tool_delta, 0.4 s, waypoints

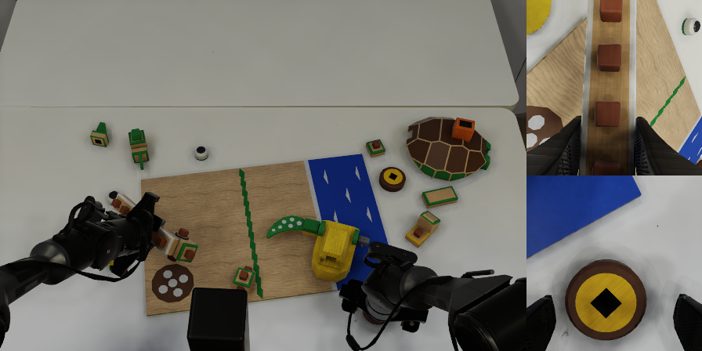R 205 1057 458, 11 97 22, 94 -2 -35, 77. L -191 970 569, 25 79 56, 41 -61 67, 31. Camera 1082, 0 82 58, 100 0 0

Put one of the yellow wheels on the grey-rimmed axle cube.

R501497512501500501501 L500500500500500500469
